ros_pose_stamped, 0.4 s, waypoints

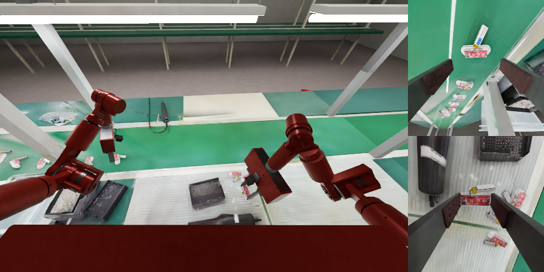R 323 -176 61, -5 22 -97, 97 25 1, 47. L 506 443 54, -12 27 -96, -90 -44 -1, 79. Base. Head 0 48. Camera 111 0 612, 68 -1 -74, 0 -100 1
right_pose: {position: {x: 0.3233, y: -0.1764, z: 0.0610}, orientation: {x: -0.608, y: -0.785, z: -0.072, w: 0.088}}
right_gripper: {position: 0.0471}
left_pose: {position: {x: 0.5060, y: 0.4434, z: 0.0536}, orientation: {x: -0.839, y: 0.524, z: 0.124, w: 0.081}}
left_gripper: {position: 0.0790}
base: {forward: 0.0000, left: 0.0000, turn_left: 0.000}
head: {pan: 0.000, tilt: 0.838}

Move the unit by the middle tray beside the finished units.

right_pose: {position: {x: 0.3209, y: -0.1764, z: 0.0578}, orientation: {x: -0.603, y: -0.790, z: -0.071, w: 0.088}}
right_gripper: {position: 0.0332}
left_pose: {position: {x: 0.5060, y: 0.4434, z: 0.0534}, orientation: {x: -0.838, y: 0.525, z: 0.124, w: 0.082}}
left_gripper: {position: 0.0797}
